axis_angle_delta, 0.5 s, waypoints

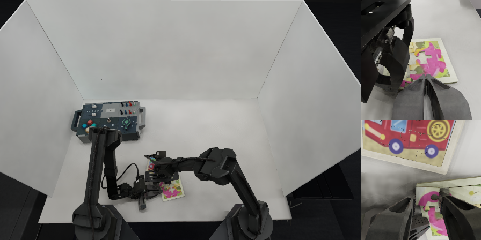R 203 66 16, -1 8 -100, 8 -99 -8, 27. L 161 71 13, 12 -92 -36, -99 -13 0, 0. Camera -109 -4 1018, 56 -2 -83, -2 -100 2

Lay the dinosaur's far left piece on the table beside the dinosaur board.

right position: 0.3 -0.9 1.4; rotation: -0.72 0.69 -0.05 0.8; gripper: 2.0
left position: 0.1 0.3 -1.6; rotation: 0.98 0.18 0.00 2.9
